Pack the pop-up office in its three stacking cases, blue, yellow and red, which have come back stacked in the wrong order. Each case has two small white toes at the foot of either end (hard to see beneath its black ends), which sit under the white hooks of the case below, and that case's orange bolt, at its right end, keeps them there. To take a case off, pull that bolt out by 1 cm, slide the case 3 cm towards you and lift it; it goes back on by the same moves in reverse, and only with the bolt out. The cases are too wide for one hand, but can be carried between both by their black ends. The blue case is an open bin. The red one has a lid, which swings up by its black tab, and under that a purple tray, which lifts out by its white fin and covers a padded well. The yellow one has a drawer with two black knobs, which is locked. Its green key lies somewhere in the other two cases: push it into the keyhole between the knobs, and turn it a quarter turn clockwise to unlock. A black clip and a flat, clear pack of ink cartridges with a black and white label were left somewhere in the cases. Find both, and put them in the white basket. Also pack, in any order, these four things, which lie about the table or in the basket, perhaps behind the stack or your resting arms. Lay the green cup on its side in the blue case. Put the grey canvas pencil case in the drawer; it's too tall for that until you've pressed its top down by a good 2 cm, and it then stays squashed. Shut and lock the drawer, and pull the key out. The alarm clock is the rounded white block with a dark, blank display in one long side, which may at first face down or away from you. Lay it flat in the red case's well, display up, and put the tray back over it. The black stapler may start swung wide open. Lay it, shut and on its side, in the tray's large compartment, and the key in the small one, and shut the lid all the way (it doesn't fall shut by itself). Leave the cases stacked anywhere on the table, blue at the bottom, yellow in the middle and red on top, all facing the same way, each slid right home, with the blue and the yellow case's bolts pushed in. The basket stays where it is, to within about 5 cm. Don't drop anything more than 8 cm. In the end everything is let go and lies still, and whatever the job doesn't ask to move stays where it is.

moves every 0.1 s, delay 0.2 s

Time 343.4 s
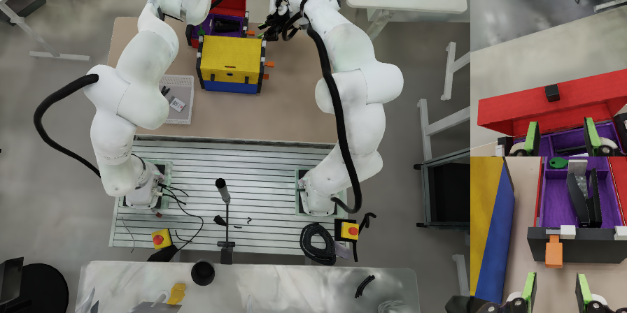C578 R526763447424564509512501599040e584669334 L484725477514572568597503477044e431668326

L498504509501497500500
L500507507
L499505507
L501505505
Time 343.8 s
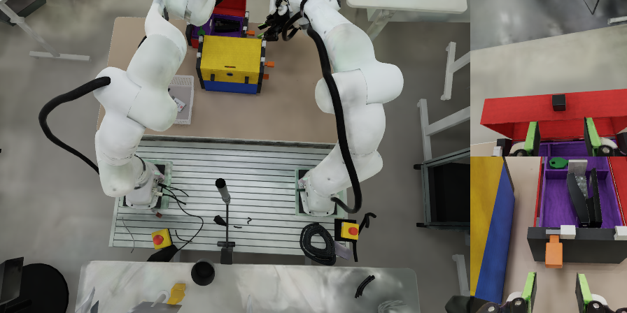C578 R526763447424564509512501599040e584669334 L483725480508570571599501487044e436671326

L501504506
L500504507501499499500
L500503505
L500502502
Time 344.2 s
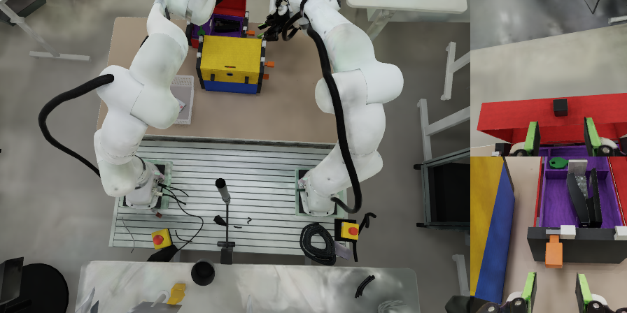C578 R526763447424564509512501599040e584669334 L483727483508570571599501487044e437673328

hold
hold
hold
hold
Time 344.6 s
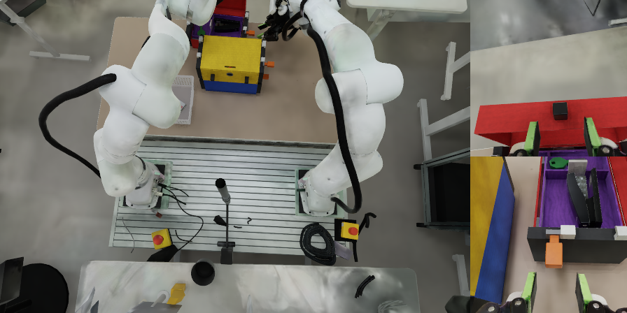C578 R526763447424564509512501599040e584669334 L483728483508569572599500488044e438674329

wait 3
R496501499501500499500 L500504504
R493502499 L501508508
R485505500 L502515516
R481506501 L503518521
R485505502 L502513516
R492502502 L502506509
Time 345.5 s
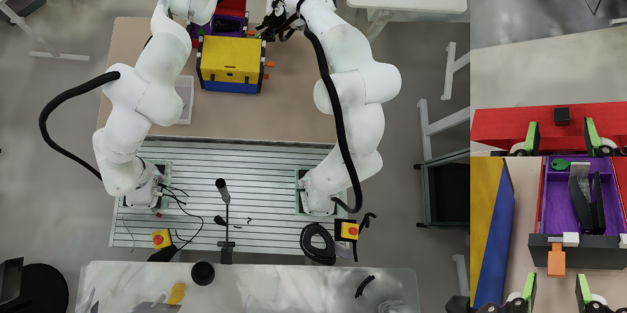C578 R521764447424564509512500599040e583669334 L484733488508570571599500488044e439676332

L502500502
R499500500 L501501501
R499500500500500500461 L500501502499500501460
R499500500500500500461 L501501502499500501460
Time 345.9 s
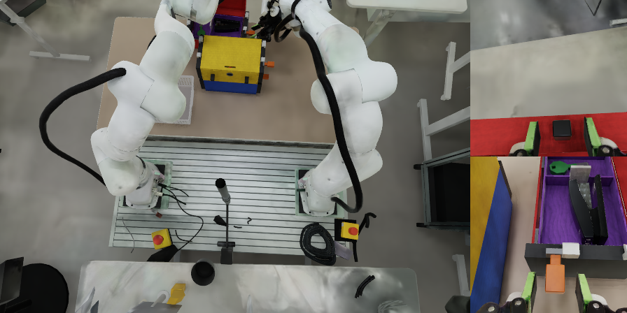C578 R518765448424564509512500599040e582670335 L484734490508569571599500488044e440679335

R500500500500500500464 L501500502500500500460
R500500500500500500474 L500501501501500500467
R500500500500500500481 L500501500500500500476
R500500500500500500481 L500501499499500500481
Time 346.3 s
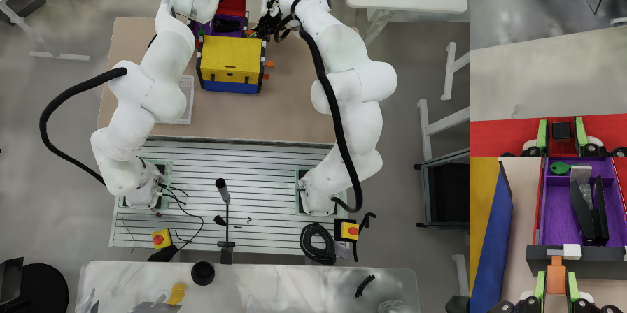C578 R518765448424564509512500599020e582670335 L484734491508570571599500488022e440680336

R501500500500500500481 L500501499499500500481
L500501499500500500482
hold
hold
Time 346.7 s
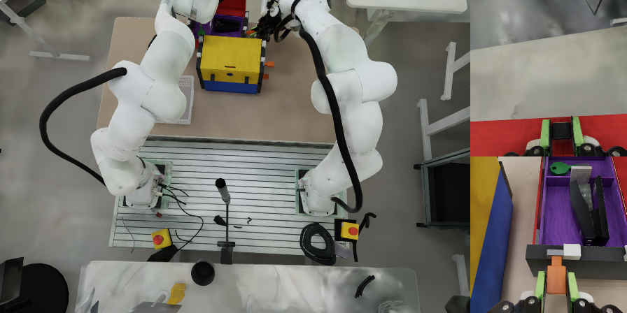C578 R518765448424564509512500599020e582670335 L484734491508570571599500488019e440679335

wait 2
L499500494498500500490
L499499488496500501490
L498499480493500501490
L498499476492500501490
L498500473491500501490
L497501470490500501490
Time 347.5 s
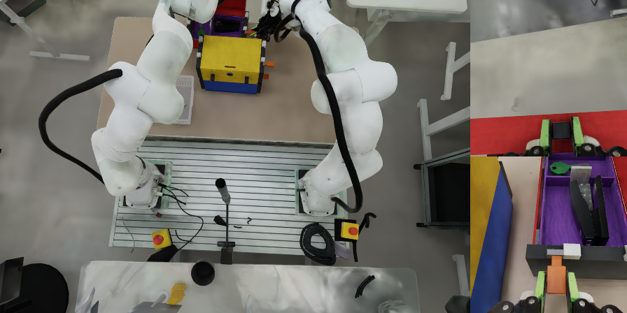C578 R518765448424564509512500599020e582670335 L484734484508575566599501488019e438676332

L497504467489500501490
L497505466488499501490
L497509466488499501490e484487492
L496510466488499501490e484488494
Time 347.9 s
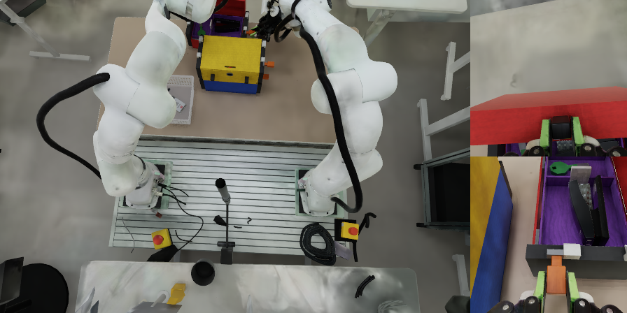C578 R518765448424564509512500599020e582670335 L482736471506585553599501487019e434670328

L497506480493500500490
L498508481492500500490
L497513477490500501490
L497512479491500501490
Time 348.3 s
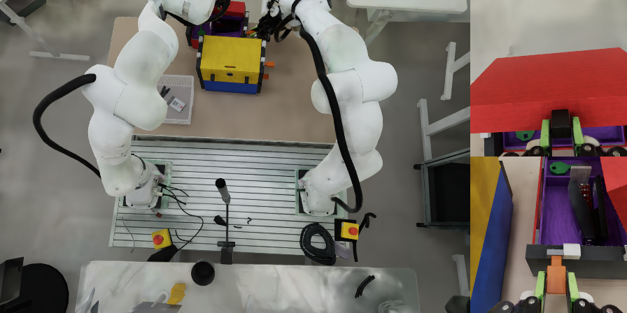C578 R518765448424564509512500599020e582670335 L481741461504591541599501488019e429667325

L498513483492500500490
L497519478490500500490
L498516482492500500490
L498517486492500500490
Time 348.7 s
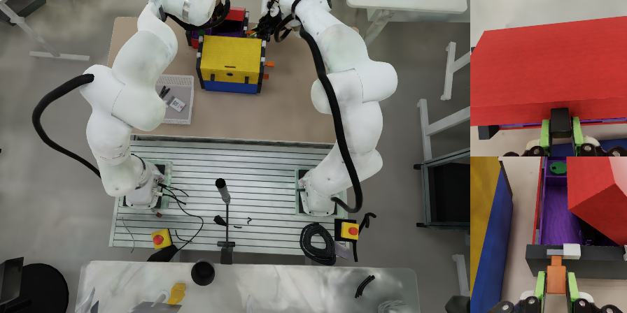C578 R518765448424564509512500599020e582670335 L480749451503596527599501488019e429667325

L498522484489500501490
L498518488491500501490
L499516493493499501490
L499523491491499500490
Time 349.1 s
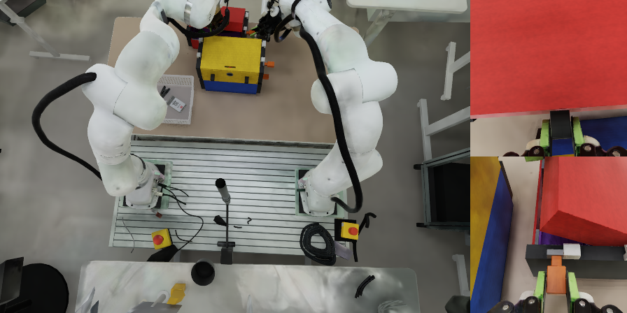C578 R518765448424564509512500599020e582670335 L479756444501599516599501487019e430668326

L498532490488500501490
L499528494490500501490
L499521499493500500490e504511516
L499521501495500500490e502510514
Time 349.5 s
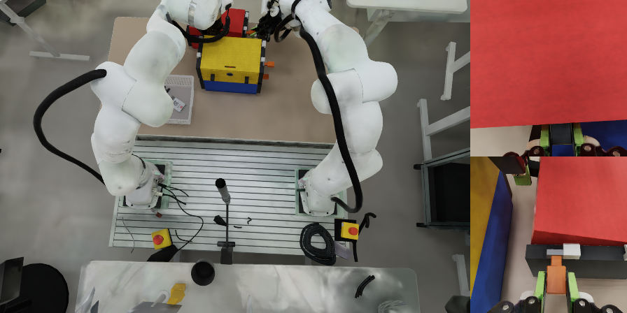C578 R518765448424564509512500599020e582670335 L478767439499600502599501488019e433671330

L499517503
L500514505
L500506506
R499500500 L500504506
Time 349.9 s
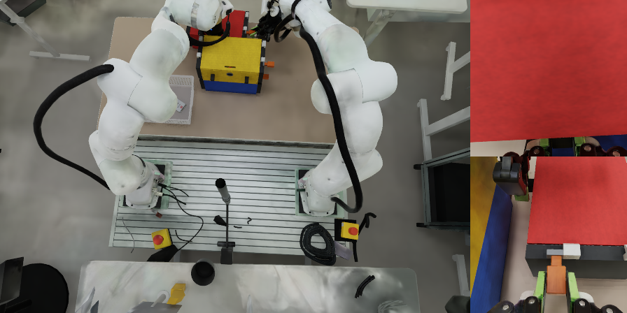C578 R518765448424564509512500599020e582670335 L478775438499600495599501487019e435675334

L500504506
L500504506
R499500500500500500519 L500504506502500500520
R499500500500500500519 L500504506502500500520
R499500499500500500519 L500504506502500500520
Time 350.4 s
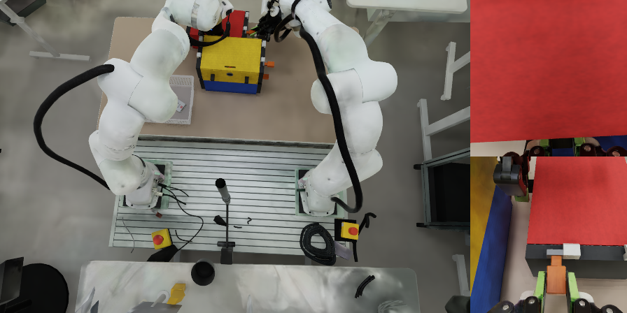C578 R518765448424564509512500599020e582670335 L478775438499600495599501487019e435675335

R500500499500500500511 L500500503501499499512
R505497499 L500488502
R509495499 L499482501
R512492498 L500478500
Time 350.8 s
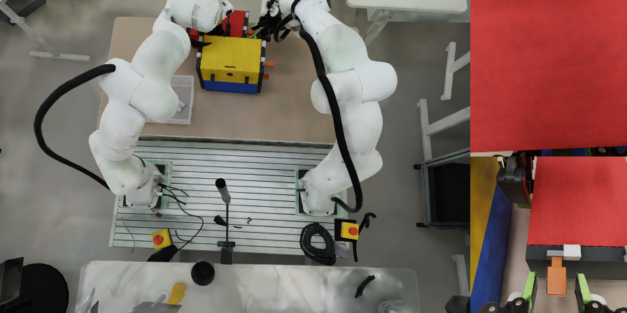C578 R519765448424564510512500599039e582670335 L478775439500600497599500488038e435675335

R511493497 L500480501
R508494497 L499484501
R506496497 L499487500
R505496498 L499490500
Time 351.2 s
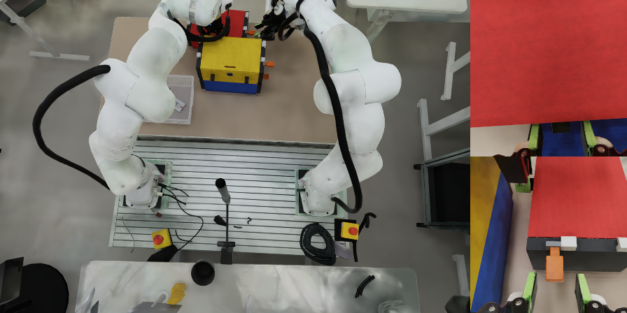C578 R522762448424564510512500599039e583669334 L478768439500600496599500488038e433674334

R505497498 L499492500
R504497498 L499493501
R504497498 L500492500
R504497498 L500491500
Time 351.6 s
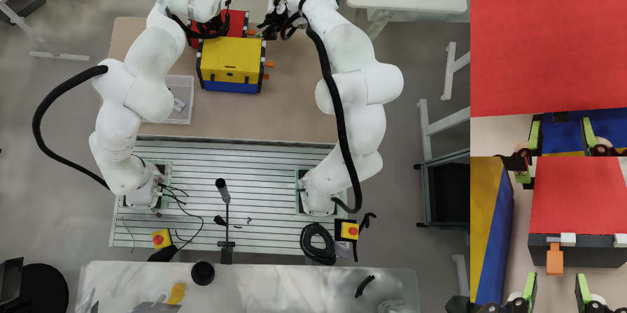C578 R524761448424564510512499599039e584668333 L478764440500600496599500488038e433673333

R504497498 L499493500
R502498498 L499496501
R501499498
R500500498
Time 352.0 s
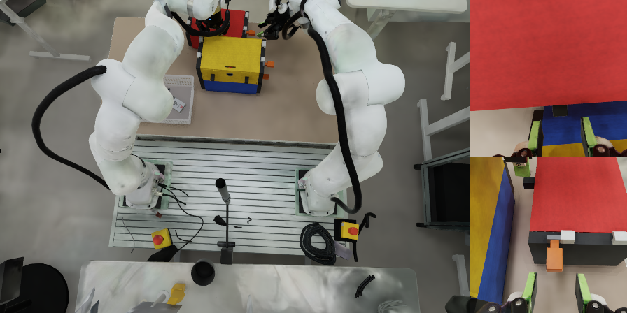C578 R526760448424564510512499599039e585668333 L478761440500600496599500488038e432672333

R500499498
hold
hold
hold
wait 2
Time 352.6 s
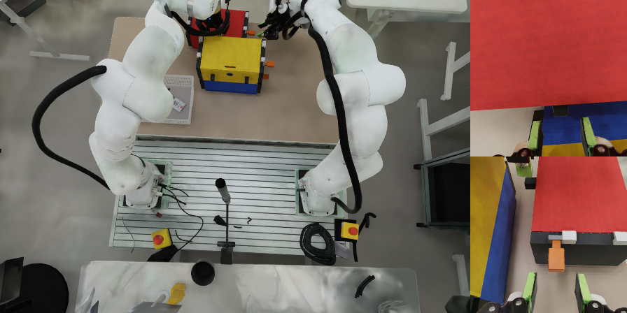C578 R526760447424564509512500599039e585668332 L478761440500600497599500488038e432672333

hold
R500493501 L496498502500503499500
R500486502498500500500 L493496504501505498500
R500473503496500500500 L486494508503508496507
R501466503495499500500 L484492509504511495507
R501467503496500500500 L484494508504510495506
R502477515494500501468 L483492510504512494505
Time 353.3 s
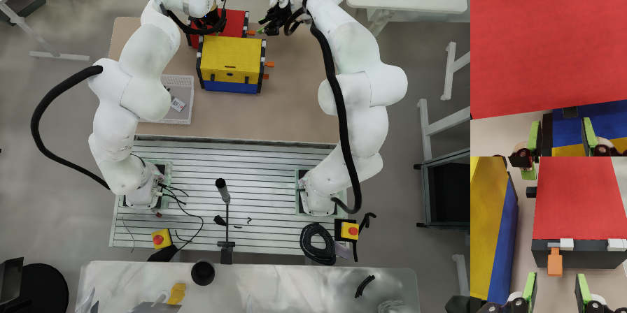C578 R526750448424564507512504599039e586668332 L473759443503600500597497477045e429671333

R502486527493500501468 L480490512506515492505
R502494524495499500472 L484493508504509494505
R500513512496499500475 L486494506503508495506
R498528501496500500484 L490495508504511495506
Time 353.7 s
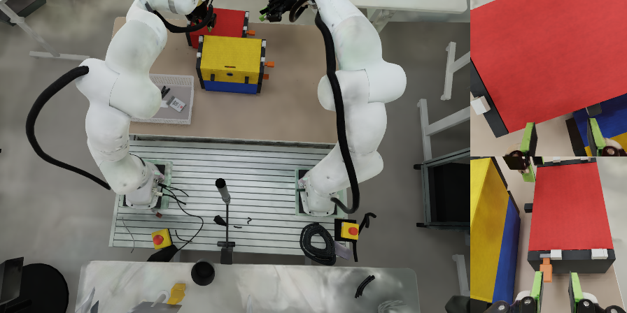C578 R527743454423564502512511599021e586670336 L466755448511599504592492462050e424668332

R499534504495500500494 L484493511504511494500
R500533505496500501500 L482492508504511494505
R498529502496499501500 L487492508504511495505
R499534500496499501500 L486492510504511494500
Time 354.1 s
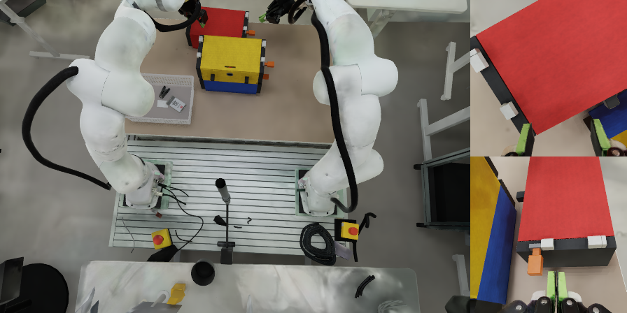C578 R527754456423564498512517598001e585676343 L460753452518598507585488449057e420666332

R499522502 L490495506502506496500
R495520503498500501500 L489493507503508495505
R492523501496500501500 L486491509505513495505
R492527501496500501500 L483492510504510494500
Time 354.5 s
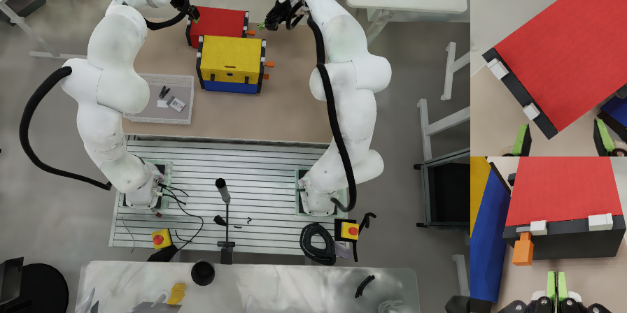C578 R527766456423563494511522597001e585682348 L455750455525596509577486438062e416666333

R484520504 L483494509504511494505
R476506504 L487495511506515493505
R480504502 L480499513506517492507
R493506502 L480502512506517491500
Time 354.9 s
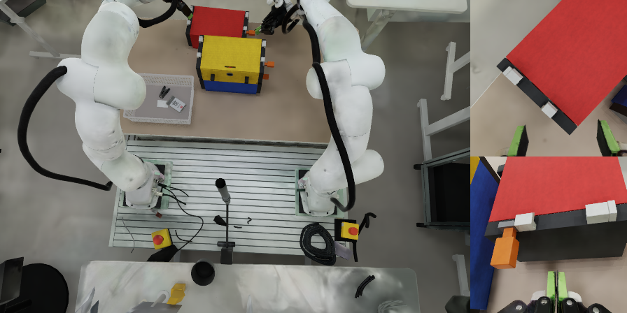C578 R521774457422562492510526596001e583686352 L447747460535593510561485422072e413666336

R503500502 L488508510506517492505
R501497501 L489512509506517492500
R497499500 L491518507506517492500
L492520508506516491500
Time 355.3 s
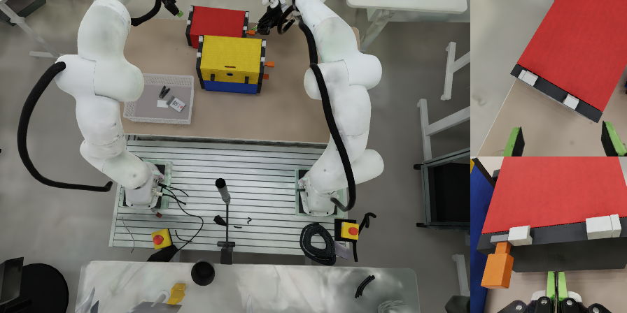C578 R519775457422562492511526596001e582687352 L440750464547588506538486408077e410670342

L495526505506516491500
L496528505507517492500e487516521
L497530504507517492500e486517521
L496529504506515492500
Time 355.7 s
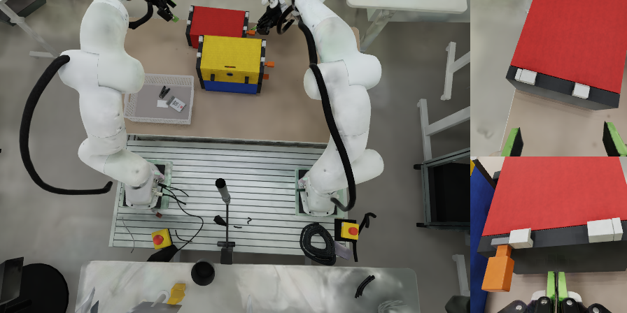C578 R519775457422562492511526596001e582687352 L437761466558581500513491401077e408676350

L499517503504509495500
L504514503503507496500
L507512501504508496500
L503516501503507496500
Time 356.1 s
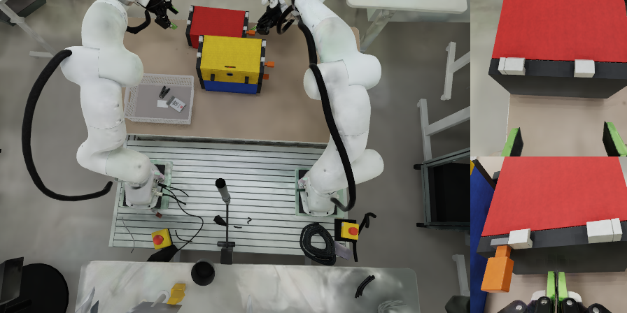C578 R519775457422562492511526596001e582688352 L436770467564577495497496400077e405681357

L505511502502503497500
L510501501
L511501500
L508503500
